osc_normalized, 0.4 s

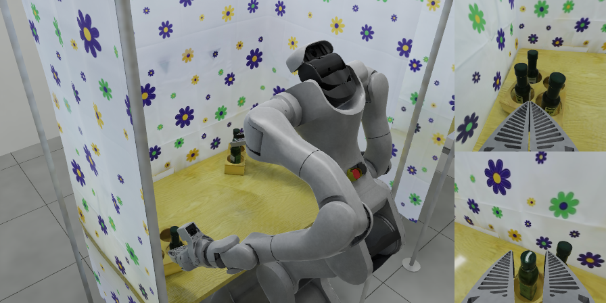R 516 -168 154, 80 37 -47, 42 -91 1, 61. L 182 395 116, 78 9 -61, 11 -99 0, 0. Camera -650 853 1153, 64 -53 -56, -64 -77 0

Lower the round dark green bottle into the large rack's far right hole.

[-0.158, -0.221, 0.202, -0.001, 0.005, -0.065, -0.04, 0.000, 0.000, 0.000, 0.000, 0.000, 0.000, 1.00]
